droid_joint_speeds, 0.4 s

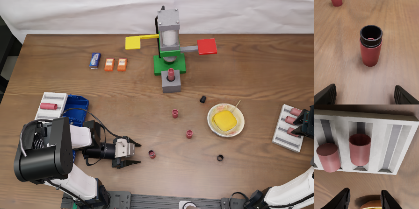R joints -40 109 75 -63 -18 69, 274 -410 80, 11 32 -94, -94 33 0, 35. L joints 13 100 23 -27 58 106, 171 144 24, 8 -85 -52, -100 -9 0, 58. Camera -6 -4 856, 41 10 -90, 6 -100 -8

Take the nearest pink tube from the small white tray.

[-0.01, 0.07, -0.09, 0.17, 0.00, 0.03, 0.63, 0.00, 0.00, 0.00, 0.00, 0.00, 0.00, 0.38]
